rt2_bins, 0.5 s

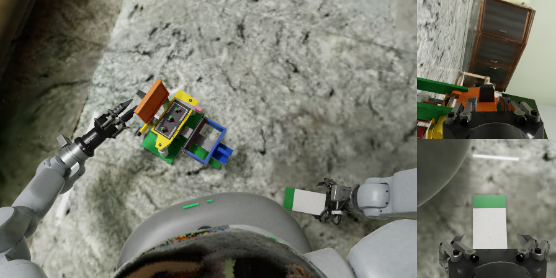R 139 -358 53, 10 24 -97, 93 -37 1, 91. L 512 143 222, 51 -86 7, 17 18 97, 40. Camera 115 -5 1261, 24 -5 -97, -20 -98 0

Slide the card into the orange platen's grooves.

0 129 132 111 126 130 128 12 129 128 129 128 128 128 150
